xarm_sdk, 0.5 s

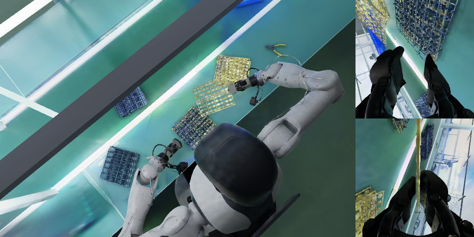R 290 -358 144, 37 87 -34, 13 31 94, 5. L 260 46 111, 9 -84 -54, -6 54 -84, 26. Camera 194 101 1394, 13 -11 -99, -66 -75 0
right.set_servo_cartesian([289.8, -357.9, 144.0, 109.6, 0.1, 156.9])
right.set_gripper_position(38)
left.set_servo_cartesian([260.3, 46.5, 111.4, -122.7, -0.2, -173.7])
left.set_gripper_position(184)

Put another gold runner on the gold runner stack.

right.set_servo_cartesian([296.2, -438.8, 147.7, 113.5, 0.1, 146.2])
right.set_gripper_position(0)
left.set_servo_cartesian([260.2, 46.2, 111.6, -122.7, -0.3, -173.7])
left.set_gripper_position(185)
